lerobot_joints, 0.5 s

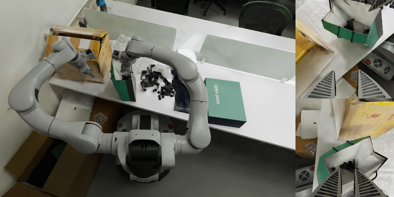R joints 29 -4 -99 -73 90 -67 13, 565 166 290, 31 29 -91, 93 -28 23, 28. L joints -70 68 144 -109 -49 61 -59, 502 357 318, 24 -13 -96, -80 -59 -12, 47. Camera -199 -8 1294, 47 0 -88, 2 -100 2
{"right_j1.pos": 29.4, "right_j2.pos": -3.6, "right_j3.pos": -98.8, "right_j4.pos": -73.4, "right_j5.pos": 89.6, "right_j6.pos": -67.0, "right_j7.pos": 13.1, "right_grip.pos": 23, "left_j1.pos": -69.8, "left_j2.pos": 68.5, "left_j3.pos": 143.9, "left_j4.pos": -108.6, "left_j5.pos": -48.6, "left_j6.pos": 61.5, "left_j7.pos": -58.9, "left_grip.pos": 39}

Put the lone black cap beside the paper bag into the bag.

{"right_j1.pos": 32.5, "right_j2.pos": -8.4, "right_j3.pos": -97.3, "right_j4.pos": -78.8, "right_j5.pos": 92.2, "right_j6.pos": -69.9, "right_j7.pos": 11.5, "right_grip.pos": 24, "left_j1.pos": -69.8, "left_j2.pos": 68.5, "left_j3.pos": 143.9, "left_j4.pos": -108.6, "left_j5.pos": -48.6, "left_j6.pos": 61.5, "left_j7.pos": -58.9, "left_grip.pos": 40}
